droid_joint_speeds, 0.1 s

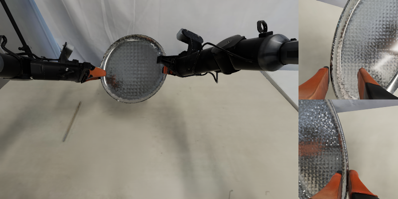R joints 18 99 -64 63 19 -38, 424 -71 201, 62 51 -59, 28 -85 -44, 7. L joints 8 111 -64 -87 56 80, 444 173 163, 50 -76 -42, -43 -64 64, 31. Camera -9 -11 483, 71 0 -70, 1 -100 1

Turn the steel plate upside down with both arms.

[0.20, -0.16, 0.08, -0.32, -0.33, -0.10, 1.00, 0.15, -0.49, 0.22, 0.65, -0.23, -0.60, 0.66]
